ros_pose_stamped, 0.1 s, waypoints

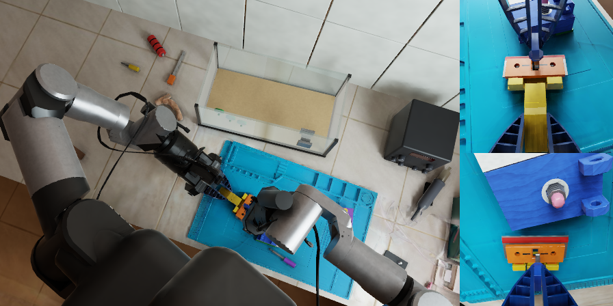R 263 59 54, -2 29 -96, -100 -10 -1, 6. L 258 136 13, 6 -79 -61, -100 -8 0, 21. Camera 127 12 1055, 21 17 -96, 64 -77 0
right_pose: {position: {x: 0.2634, y: 0.0585, z: 0.0540}, orientation: {x: -0.733, y: 0.664, z: 0.108, w: 0.103}}
right_gripper: {position: 0.0063}
left_pose: {position: {x: 0.2585, y: 0.1360, z: 0.0131}, orientation: {x: 0.662, y: -0.607, z: 0.322, w: 0.298}}
left_gripper: {position: 0.0208}

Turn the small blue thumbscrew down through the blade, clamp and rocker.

right_pose: {position: {x: 0.2651, y: 0.0573, z: 0.0529}, orientation: {x: -0.732, y: 0.664, z: 0.109, w: 0.102}}
right_gripper: {position: 0.0000}
left_pose: {position: {x: 0.2582, y: 0.1358, z: 0.0131}, orientation: {x: 0.663, y: -0.607, z: 0.322, w: 0.295}}
left_gripper: {position: 0.0000}
